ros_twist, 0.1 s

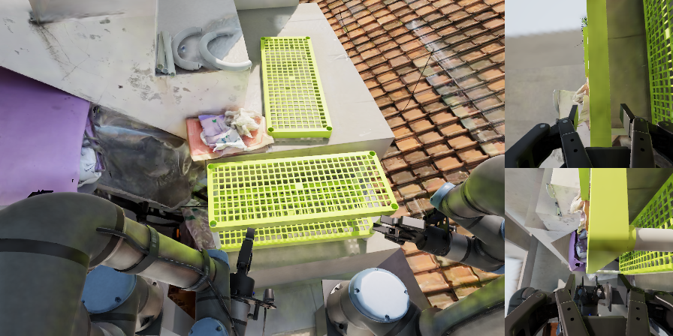R 204 -378 242, 32 95 2, 6 0 -100, 56. L 158 -14 245, 98 -18 6, 7 4 -100, 56. Camera -153 -29 1019, 57 2 -82, 3 -100 0

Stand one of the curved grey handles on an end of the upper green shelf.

right_twist: {linear: {x: -0.004, y: -0.004, z: 0.000}, angular: {x: 0.00, y: 0.00, z: 0.00}}
right_gripper: {position: 0.056}
left_twist: {linear: {x: -0.003, y: -0.001, z: 0.003}, angular: {x: 0.00, y: 0.00, z: 0.00}}
left_gripper: {position: 0.056}
